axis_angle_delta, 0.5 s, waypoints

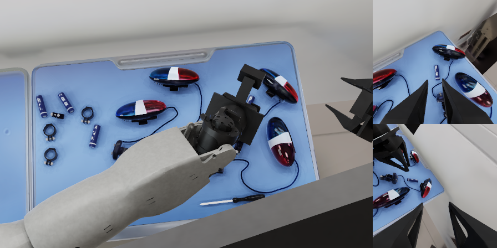R 367 -343 134, 79 39 -47, 59 -69 42, 55. L 421 -171 74, 43 -48 -76, -72 -70 3, 29. Camera 150 37 964, 29 -9 -95, -31 -95 0

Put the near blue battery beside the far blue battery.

right position: 0.0 0.0 0.0; gripper: 5.6
left position: 0.1 -1.2 -1.0; rotation: 0.07 -0.10 -0.99 0.4; gripper: 3.0
